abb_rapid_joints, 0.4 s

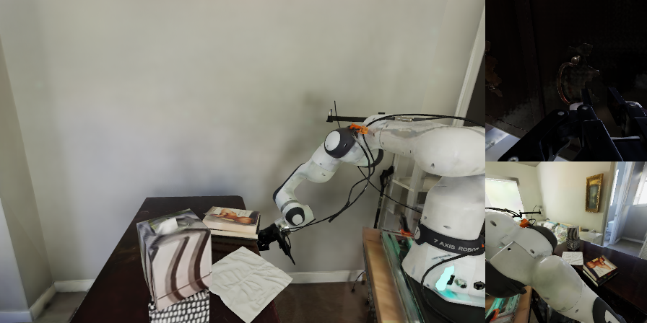R joints -52 87 19 -75 84 141 -67, 603 -262 -194, 76 39 -53, 47 24 85, 24. Camera 294 672 513, 34 -90 -27, -93 -36 4
MoveAbsJ [-52.0,87.0,18.5,-74.8,83.7,141.2,-66.8], vmax, fine, tool0;
g_MoveTo 23.5;

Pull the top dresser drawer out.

MoveAbsJ [-55.4,69.1,18.4,-94.0,85.0,143.4,-67.1], vmax, fine, tool0;
g_MoveTo 18.1;
